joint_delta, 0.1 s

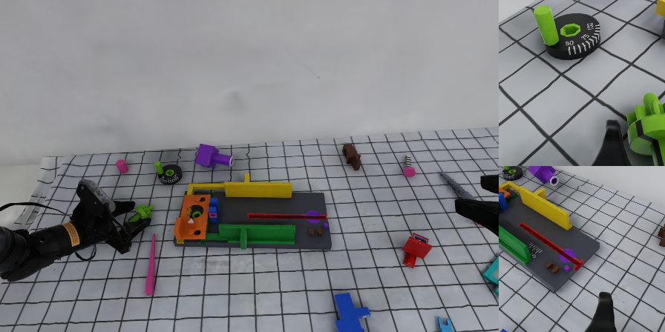R joints -31 62 -37 67 62 -99, 282 -264 236, 69 50 -52, 59 -81 0, 59. L joints 27 122 -47 76 -56 -13, 411 300 28, 67 -56 -49, -69 -71 -13, 52. Camera 24 39 577, 69 2 -72, -1 -100 -4

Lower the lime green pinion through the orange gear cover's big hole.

R500500500500500500501 L489506497480509515501
